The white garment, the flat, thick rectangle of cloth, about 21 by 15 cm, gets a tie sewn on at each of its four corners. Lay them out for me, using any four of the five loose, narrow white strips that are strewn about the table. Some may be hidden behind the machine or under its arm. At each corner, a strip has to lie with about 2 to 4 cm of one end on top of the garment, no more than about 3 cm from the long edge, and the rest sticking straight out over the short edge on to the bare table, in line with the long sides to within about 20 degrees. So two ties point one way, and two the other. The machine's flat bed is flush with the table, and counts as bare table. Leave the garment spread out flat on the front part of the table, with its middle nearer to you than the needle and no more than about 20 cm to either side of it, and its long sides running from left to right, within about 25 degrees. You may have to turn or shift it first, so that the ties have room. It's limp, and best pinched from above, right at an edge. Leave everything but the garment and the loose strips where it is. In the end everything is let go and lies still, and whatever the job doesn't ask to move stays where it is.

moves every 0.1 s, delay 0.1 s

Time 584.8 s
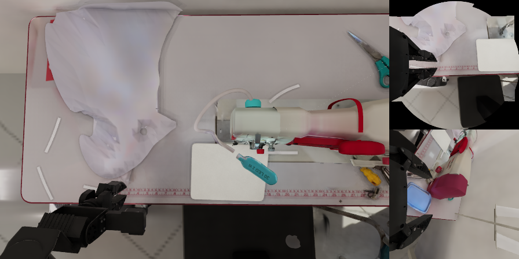C586 R661661242469559574593502537108e637624120 L449698223513598515496515401021e424579151

L484500498500504502500e499493503
L486500498500504502500
L487500497499503502500
L488500499500502502500
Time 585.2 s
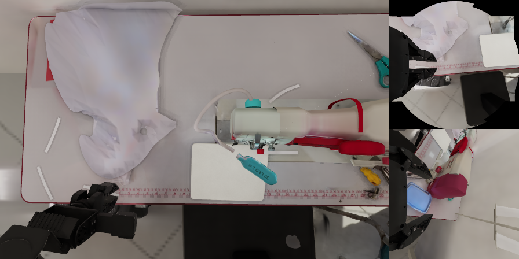C586 R661661242469559574593502537108e637624120 L444698223511598513490515402021e423577152

L489500499500502502500
L492499499
L493499499500502501500
L492500499500503501500
